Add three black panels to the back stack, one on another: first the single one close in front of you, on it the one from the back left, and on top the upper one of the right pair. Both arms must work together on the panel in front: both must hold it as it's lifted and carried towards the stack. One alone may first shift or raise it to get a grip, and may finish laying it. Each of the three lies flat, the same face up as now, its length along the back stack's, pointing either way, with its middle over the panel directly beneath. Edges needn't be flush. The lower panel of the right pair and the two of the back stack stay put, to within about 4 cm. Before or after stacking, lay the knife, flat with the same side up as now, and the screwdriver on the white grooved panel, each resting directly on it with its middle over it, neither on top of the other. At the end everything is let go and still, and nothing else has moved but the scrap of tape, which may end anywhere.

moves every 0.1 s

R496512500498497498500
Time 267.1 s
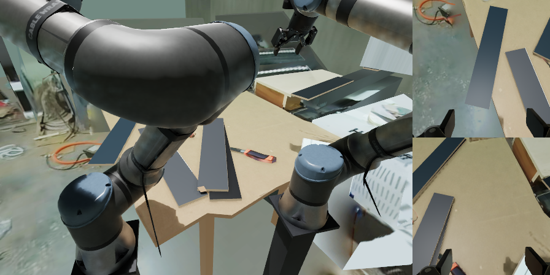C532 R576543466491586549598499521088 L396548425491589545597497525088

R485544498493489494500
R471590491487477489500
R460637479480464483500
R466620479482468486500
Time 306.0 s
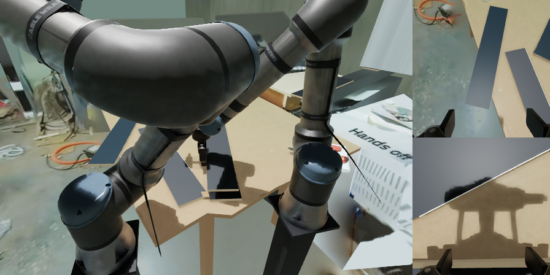C532 R499646433508600500496500600088 L396548425491589545597497525088

R513477498500495500500
R505455499500497500500
R501456499
R498465500
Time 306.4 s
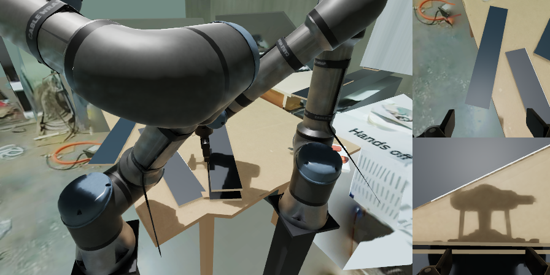C532 R501638433507600500493500600088 L396548425491589545597497525088

R499478499
R499489499
R500495500
R500497500
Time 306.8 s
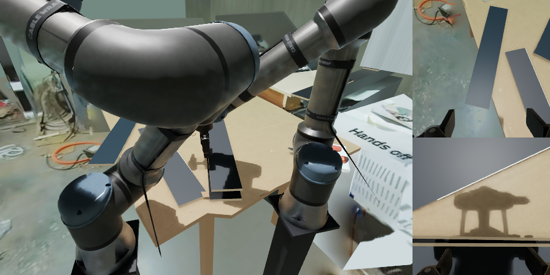C532 R501635433507600500492500600088 L396548425491589545597497525088

hold
hold
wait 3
R496501502500498501500
R484501508499494502500
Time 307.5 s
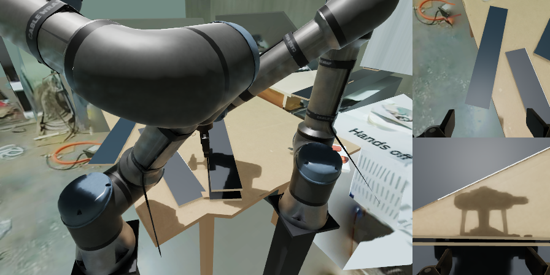C532 R501634433507600500492500600088 L396548425491589545597497525088

R468500517498488504500
R452501527497481506500
R438502536497476508500
R431504543497472509500
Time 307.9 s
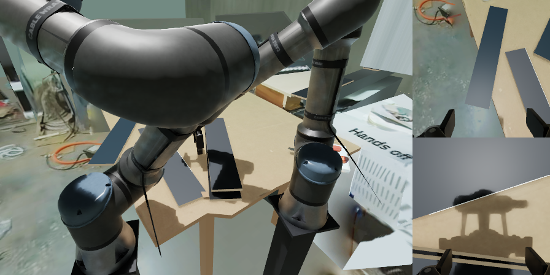C532 R491634438503600499479501598088 L396548425491589545597497525088

R431507546498472510500
R438508544498474509500
R451508536499479507500
R468506525499486505500
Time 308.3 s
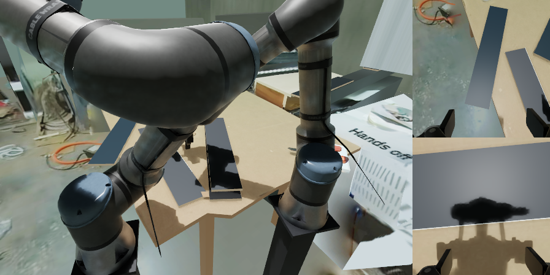C532 R476635448496600497458501591088 L396548425491589545597497525088

R481504515500492503500
R490503508500496502500
R495502504
R498502502
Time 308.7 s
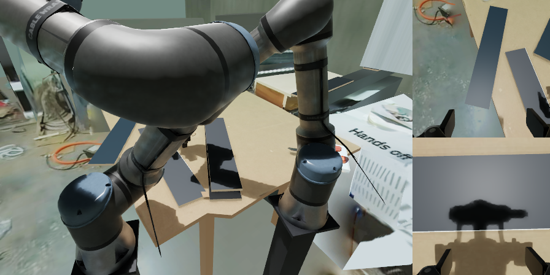C532 R472636451494600497454500589088 L396548425491589545597497525088

hold
hold
hold
L500507504500500499500
L502525514500499495500
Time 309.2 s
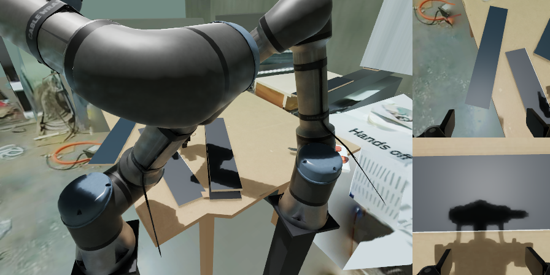C532 R472636451494600497453500588088 L396549425491589545597497525088

L506553528500498489500
L516586541500497482500
L532618550498496476500
L530600540498497479500
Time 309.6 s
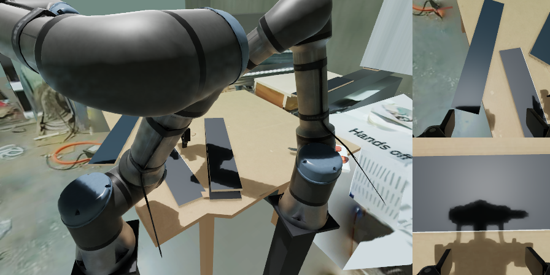C532 R472636451494600497453500588088 L399566433501589545595485527088

L548618537496496476500
L568629529494496474500
L559605520495497479500
L576615510493496477500
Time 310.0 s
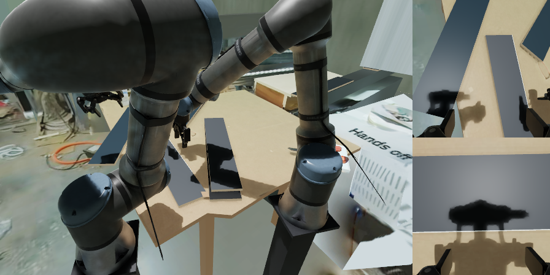C532 R472637451494600497453500588088 L411594442518589542590468530088

L559583503494497483500
L572590494492496482500
L579589485491496482500
L581585479490496482500
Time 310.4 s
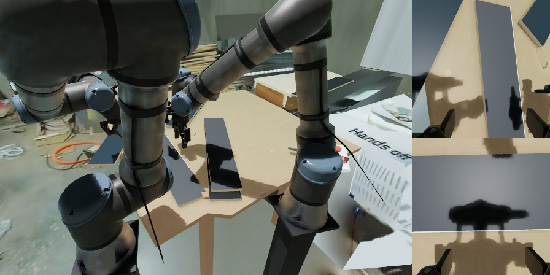C532 R472637451494600497453500589088 L428616441530588537583456535088

L570569478491497485500
L550546482494498490500
L530527488496499494500
L516514493498499497500
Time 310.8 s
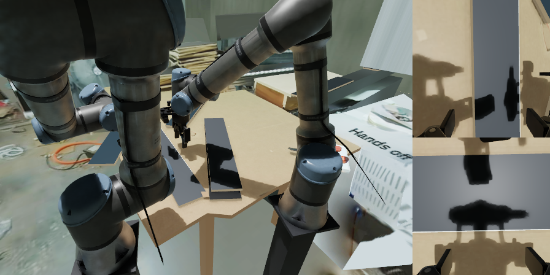C532 R472636451494600497453500589088 L441629437538586533578451540088

L508507496
L504503498
L502502499
hold
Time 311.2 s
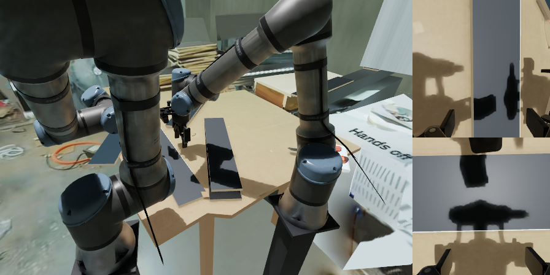C532 R472636451494600497453500589088 L443631436539586533577450541088

hold
hold
hold
hold
R500506500 L500505501500500500460
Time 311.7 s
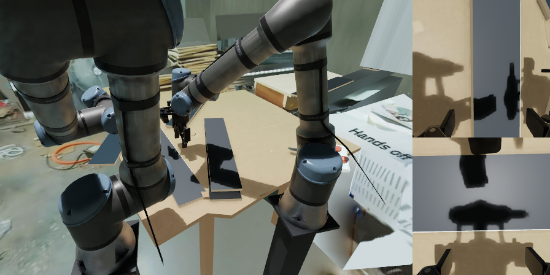C532 R472636451494600497453500588088 L443631436539586533577450541088

R500511500 L500510501500500500460
R500516500 L501515502500500500460
R500519500 L501517502
R500520500 L501518502500500500460
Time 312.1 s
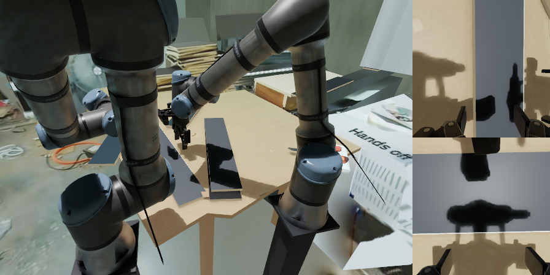C532 R472639451493600497453499588088 L443633436539586533577450541062

R501519501 L501517501500501500466
R501517501 L501515501500501500481
R501516500 L501514501500500500481
R500514500 L501513501500500500485
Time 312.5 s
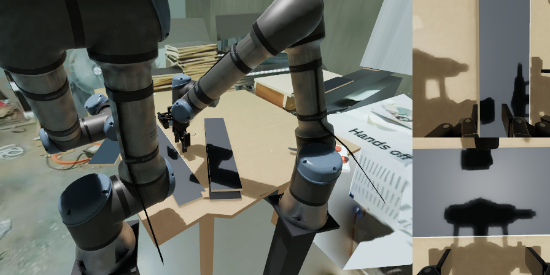C532 R472643452493600497453499588088 L443638437539586532577450540031

R500513500 L501512500500500500495
R500512500 L501510500
R500511500 L501509500
R500511500 L501508500
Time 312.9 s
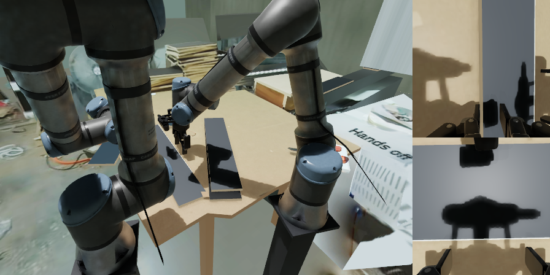C532 R472645452493600497453499588088 L443640437539586533577450540028

R500510499 L501508500
R500509499 L501507500
R500508499 L501507500
R501508499 L501506500
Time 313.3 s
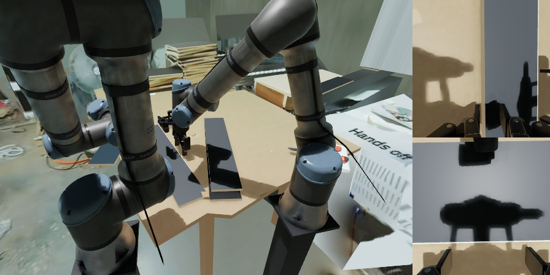C532 R471647452493600497453499588088 L444642437539586532577450540028

R501507500 L501505500
R500506499 L502503501
R499504499 L502502501
R498503498 L503501501
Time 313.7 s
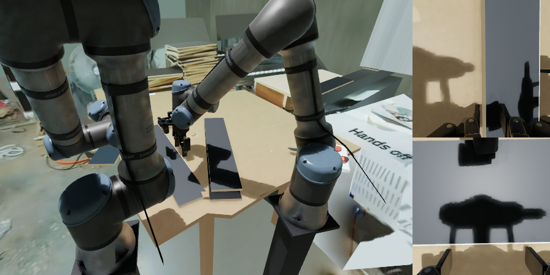C532 R471648451493600497453499588088 L444643437539586532577450540028

R497503498 L503501502
R497503498 L503501502
R496502498 L503501502
R496502498 L503501502
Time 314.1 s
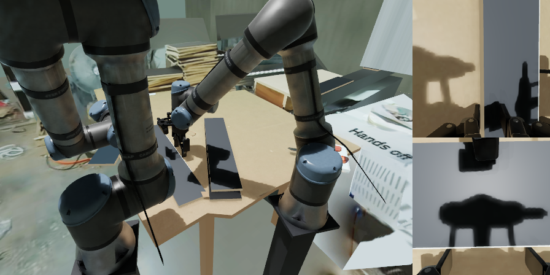C532 R471649451493600497453500588088 L445643437539586532577450540028

R497502499 L502500502
R497501499 L502500502
R497501499 L502499501
R497501499
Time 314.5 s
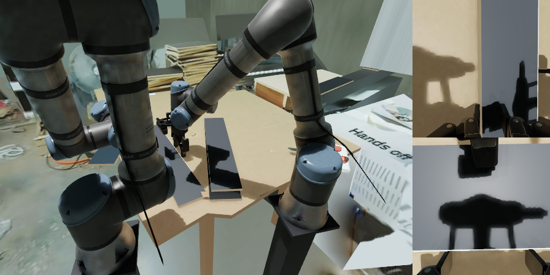C532 R470649451493600497453500588088 L446643438539586532577450540028

R498501499
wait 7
R497499499 L501499501
R496498498 L502499500
R496497498 L502498500
